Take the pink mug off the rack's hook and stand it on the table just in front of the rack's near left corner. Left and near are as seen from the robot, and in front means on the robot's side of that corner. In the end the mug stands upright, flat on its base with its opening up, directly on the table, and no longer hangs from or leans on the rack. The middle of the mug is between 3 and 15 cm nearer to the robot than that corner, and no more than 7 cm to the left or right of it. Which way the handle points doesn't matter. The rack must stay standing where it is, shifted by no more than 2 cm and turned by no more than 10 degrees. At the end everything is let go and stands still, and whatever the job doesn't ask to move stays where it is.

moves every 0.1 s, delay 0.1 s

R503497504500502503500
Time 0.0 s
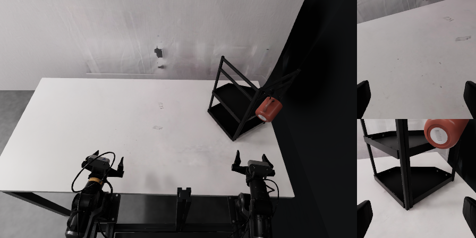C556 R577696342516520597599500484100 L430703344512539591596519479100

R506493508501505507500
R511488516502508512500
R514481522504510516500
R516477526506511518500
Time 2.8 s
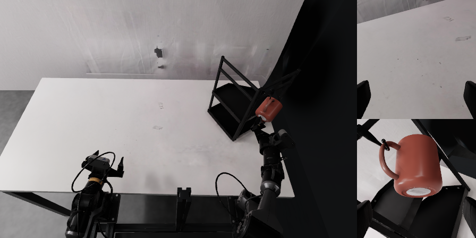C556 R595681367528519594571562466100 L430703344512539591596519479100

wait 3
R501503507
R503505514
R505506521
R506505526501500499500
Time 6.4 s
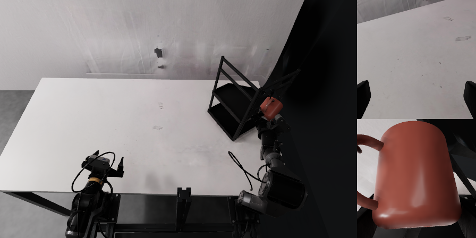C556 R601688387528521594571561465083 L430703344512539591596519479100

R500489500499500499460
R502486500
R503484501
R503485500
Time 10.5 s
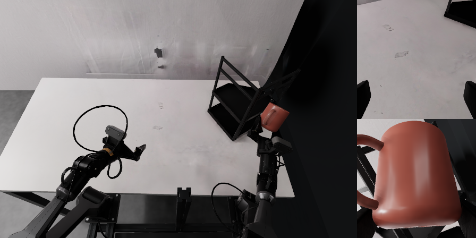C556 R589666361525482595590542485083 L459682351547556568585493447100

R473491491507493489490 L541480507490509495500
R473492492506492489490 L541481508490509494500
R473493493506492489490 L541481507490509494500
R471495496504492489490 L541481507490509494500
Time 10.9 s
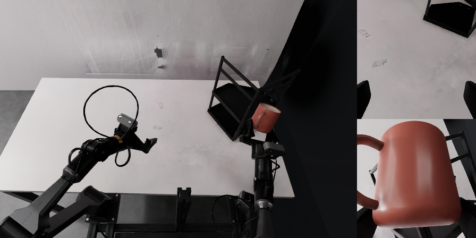C556 R579662358513472595595531496083 L471675354556560557578483440100

R469498498503491488490 L542481506491509495500
R472499500502492488490 L541482506492509495500
R473502502501492489490 L542482506492509495500
R472505504500491489490 L542482506491509495500
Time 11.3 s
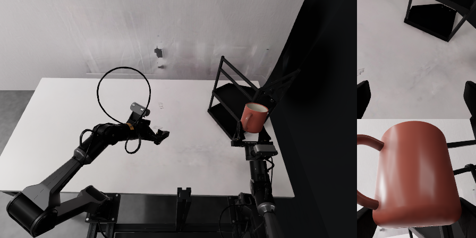C556 R567661357496467594598516509083 L486669358565562545571473435100

R471509507498491488490 L542481505491509495500
R470512508497491488490 L542482505492509494500
R468514509497491487490 L542482505492509494500
R468513509498491488490 L542482505492509494500
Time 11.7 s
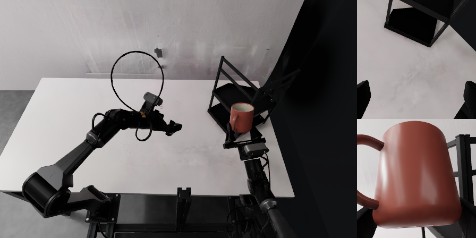C556 R558664359483470594598505519083 L497663361571561536565465433100

R468513509498492488490 L542481504492509494500
R467513508499492488490 L542481504492509493500
R469513508500493489490 L540482503493508493500
R479508507500496492490 L529488500494506495500
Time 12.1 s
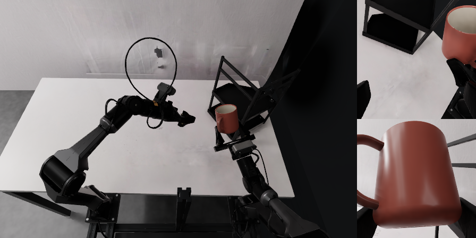C556 R547669361469476592595492530083 L510656364577558526557457430100

R489503505500499496490 L525490499495506496500
R496500504 L523492499495506496500
R499500504 L522492499495505496500
R499500504 L520493498495505496500
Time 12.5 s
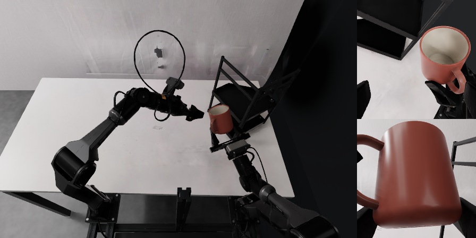C556 R544670362466477591594487532083 L517653366581556520551452429100

R499500504 L517494497496504497500
R499500504 L514495496496504497500
R499500503 L513496496496504498500
L513496496497503498500
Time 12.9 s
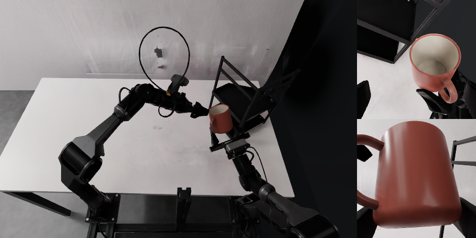C556 R544670362466478591594487532083 L522651367583554516547449428100

L512496496497503498500
L512497496497503498500
L509498496497503498500
L507499495497502499500
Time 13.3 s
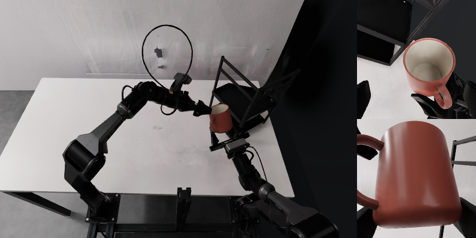C556 R544670363466478591594487532083 L524650367584553515546447428100

L505500495497502499500
L504500495498502499500
L504500495
L504500496
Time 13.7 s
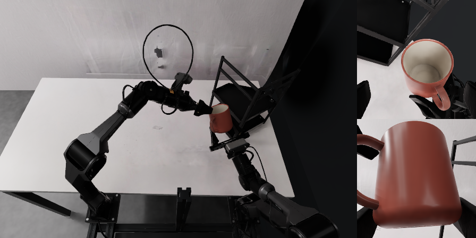C556 R544670363466478591594487532083 L525650367584552514545446429100

L503501496
L502500497
L501500498
hold
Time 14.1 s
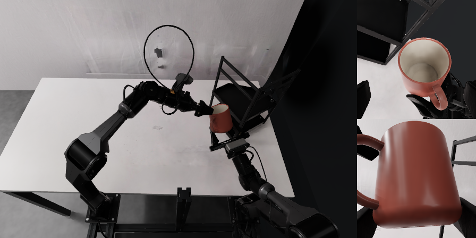C556 R544670363466478591594487532083 L525650366585552512544445429100

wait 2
L508501500
L516503501
L524506502500499499500
L526508505
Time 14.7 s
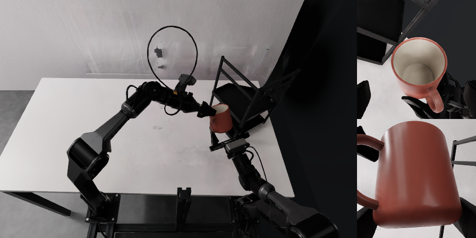C556 R544670363466478591594487532083 L529650365585552510542444428100

L519506508
L516505508
L513504508
L513504508
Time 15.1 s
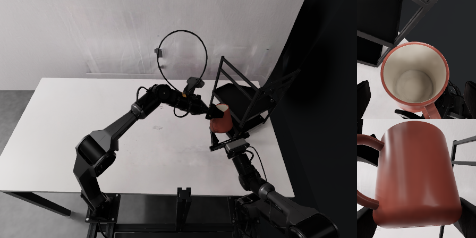C556 R544670363466478591594487532083 L536654365585552509543443430100

L510503507
L508503507
L507502507
L507502507
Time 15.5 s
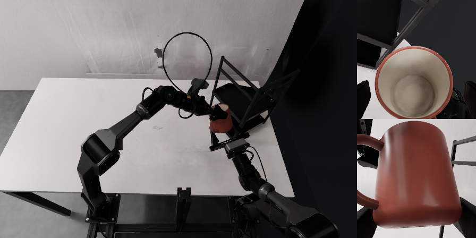C556 R544670363466478591594487532083 L539656365585552509543443430100

L507502507
L507502507
L505500506
L502499506
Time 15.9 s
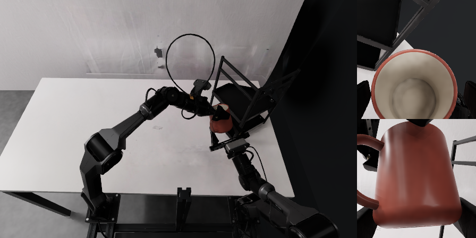C556 R544670363466478591594487532083 L542657366585552509543443429100

L500498506502498499460
L500497506502498499460
L500497506502498500460
L500497503501499499460
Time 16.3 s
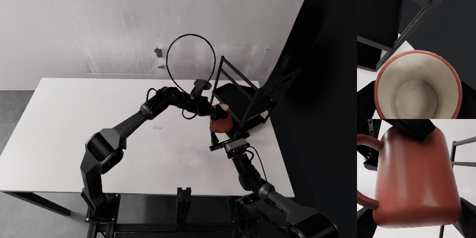C556 R544670363466477591594487532083 L542657366585552510543444430081

L500497503501499499460
L500498503501499499460
L500498503
L500498503
L500498503
L500498503
L500498502
L500498502
L501498502
L500499502
hold
R500501500500500499518
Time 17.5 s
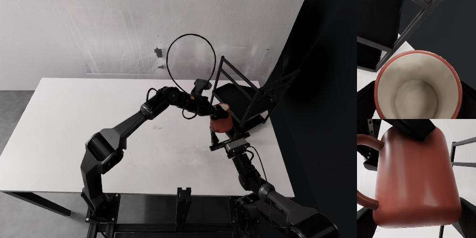C556 R544670363467477591594488531083 L542657366585552510543444429081

R500501500500499499518
R500501500500499499515
L499503496
L499504494499502502490
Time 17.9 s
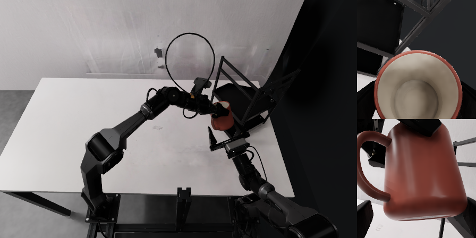C556 R544670363466478591594486532099 L543656368586550513544444429081

L499504494499502502490
L499503495499502502490
R502507498496501499500 L498502496501503503490
R504514498492502497500 L498500498503503504490
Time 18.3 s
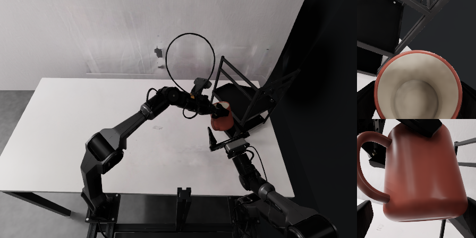C556 R543670363465478591594486533099 L543656368585551512543444429081

R513526497485505495500 L497498500506504504490
R521531494482507494500 L496496502508505505490
R533525496484512496500 L496497502509505505490
R541519499488516498500 L495498503510505505490
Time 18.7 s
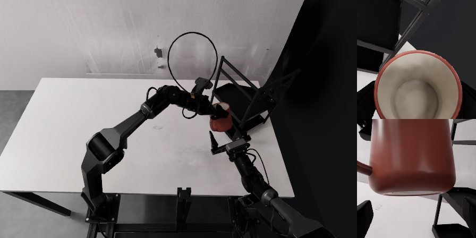C556 R547678362469494595594486530099 L542656367584554511542449425081

R536510501493515499500 L496499504509504505490
R537501502498515501500 L496501504510504505490
R541495503500517502500 L496503503510505506490
R538492503502516503500 L497504502510505505490
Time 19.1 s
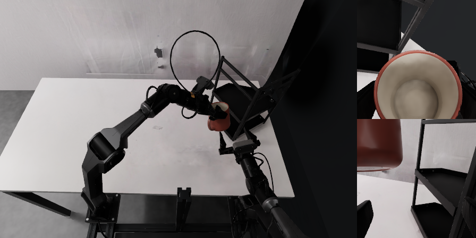C556 R560681362486503599598487514099 L541656367582556511540458418081

R538490502504516502500 L500509500511506506490
R540487501505517502500 L504515500512507507490
R536485500506515502500 L505517499512506506490
R536483498507515502500 L511527497512506507490
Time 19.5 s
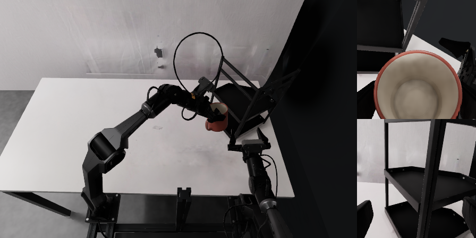C556 R573680362505502600599489495099 L541659367579560512536470412081

R536481496508515502500 L516534497512506506490
R536481496508515501500 L519536497513506506490
R536481494508515500500 L522537497512505505490
R536480492508515499500 L523537497511504505490
